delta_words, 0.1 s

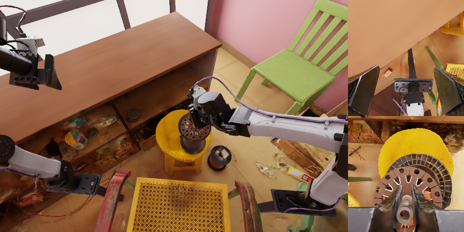R 58 600 369, -51 60 62, 80 5 60, 14. L -477 419 408, 5 89 45, 100 -2 -7, 87. Camera 883, -3 84 54, 100 4 0

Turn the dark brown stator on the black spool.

R right 6 up 7 away 26 tipaway 6 cw 7 tipright 1 close 14 L right 0
